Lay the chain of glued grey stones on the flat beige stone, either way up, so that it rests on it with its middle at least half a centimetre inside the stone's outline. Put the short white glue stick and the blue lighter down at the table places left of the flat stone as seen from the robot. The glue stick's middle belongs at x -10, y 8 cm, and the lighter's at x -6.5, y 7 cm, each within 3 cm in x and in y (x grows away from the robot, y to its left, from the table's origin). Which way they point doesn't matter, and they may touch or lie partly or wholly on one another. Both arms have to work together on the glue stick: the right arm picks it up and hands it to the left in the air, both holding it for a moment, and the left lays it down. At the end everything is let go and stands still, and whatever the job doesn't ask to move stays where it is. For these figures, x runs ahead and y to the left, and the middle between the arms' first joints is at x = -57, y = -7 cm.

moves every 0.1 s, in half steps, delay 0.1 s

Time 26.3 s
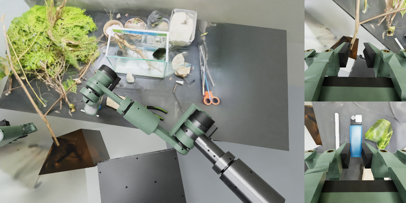C578 R435703286475597507528500596021e525637248 L381674255491598515586501550029e319616221

R500502500499498502514
R501500498500500500512
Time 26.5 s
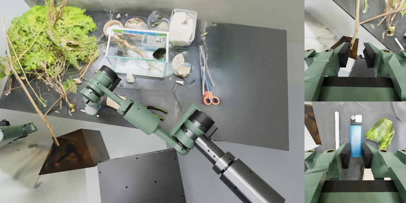C578 R435704286475597507527500596025e525638248 L381674255491598515586501550029e319616221

R500500500
hold
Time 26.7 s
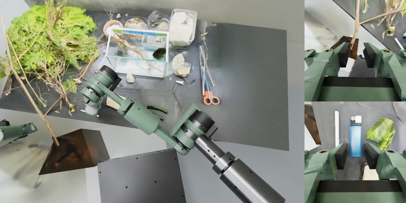C578 R435704286475597507527500596033e525638248 L381674255491598515586501550029e319616221

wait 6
R504486498
R508472496
